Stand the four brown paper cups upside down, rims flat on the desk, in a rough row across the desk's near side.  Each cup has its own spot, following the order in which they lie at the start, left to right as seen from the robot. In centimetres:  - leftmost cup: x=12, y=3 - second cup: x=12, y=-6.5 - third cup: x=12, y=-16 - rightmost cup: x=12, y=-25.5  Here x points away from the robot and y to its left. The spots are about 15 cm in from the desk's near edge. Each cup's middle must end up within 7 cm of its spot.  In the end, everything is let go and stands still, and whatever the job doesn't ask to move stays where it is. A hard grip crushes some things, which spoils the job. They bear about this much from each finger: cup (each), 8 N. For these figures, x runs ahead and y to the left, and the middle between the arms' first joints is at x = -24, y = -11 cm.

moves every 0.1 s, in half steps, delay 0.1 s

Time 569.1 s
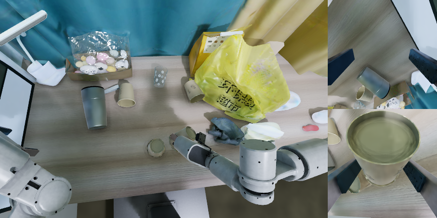C571 R531659273473586543587541473066e616591263 L410637267499600503417498556094e454598237

R505514492524480480500
R507514493524480478500
R505514490522478478500
R505516490522480478500
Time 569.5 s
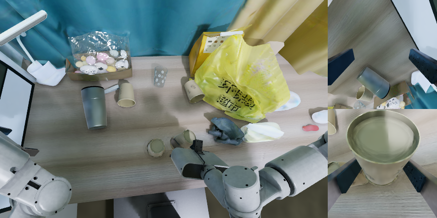C571 R533663271479581554596529494066e607588262 L410637267499600503417498556094e454598237

R505518492524480478500
R505518492522480478500
R505518490522480478500
R503516492524478478500e472532477
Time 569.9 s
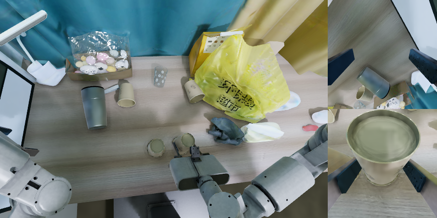C571 R534667270483572567599509515066e597590259 L410637267499600503417498556094e454598237

R500514496522478480500e480540476
R500520498511490489500
R498524498
R500520498e513536489
